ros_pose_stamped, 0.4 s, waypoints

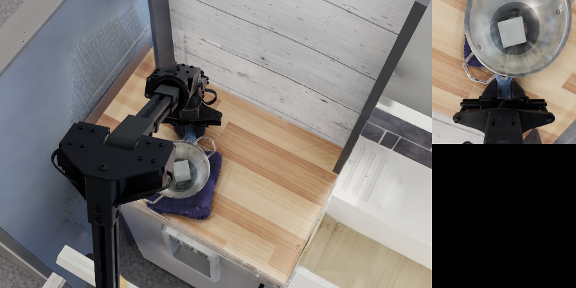R 332 90 13, -1 0 -100, -45 90 0, 17. Camera -7 -147 819, 38 21 -90, 49 -87 0
pose: {position: {x: 0.3324, y: 0.0901, z: 0.0132}, orientation: {x: 0.229, y: -0.973, z: -0.001, w: 0.004}}
gripper: {position: 0.0171}

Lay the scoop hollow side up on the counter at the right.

pose: {position: {x: 0.3358, y: 0.0918, z: 0.0262}, orientation: {x: 0.228, y: -0.974, z: -0.002, w: 0.000}}
gripper: {position: 0.0000}
